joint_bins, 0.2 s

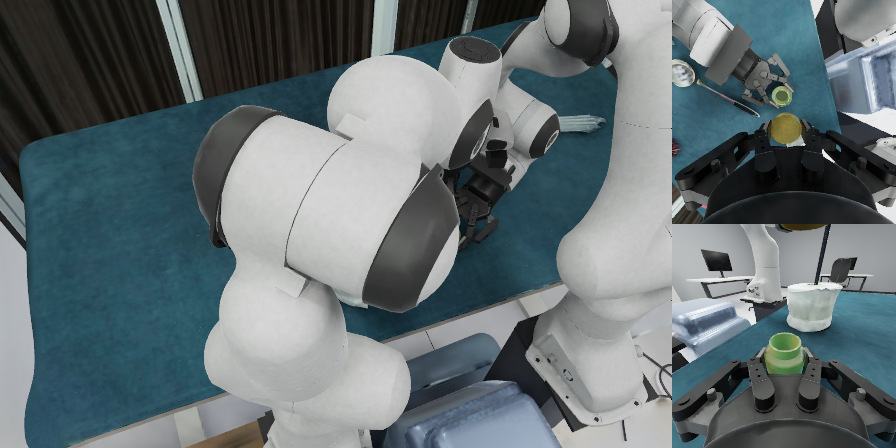R joints -5 31 -4 -141 53 104 141, 274 -121 26, -43 83 -35, 89 45 -1, 53. L joints -35 -10 -16 -147 -4 137 18, 279 -88 183, 0 0 -100, -94 35 0, 43. Camera -256 300 1055, 52 -18 -84, -34 -94 0

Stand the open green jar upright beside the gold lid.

128 128 128 127 129 128 128 255 128 128 128 128 128 128 128 9
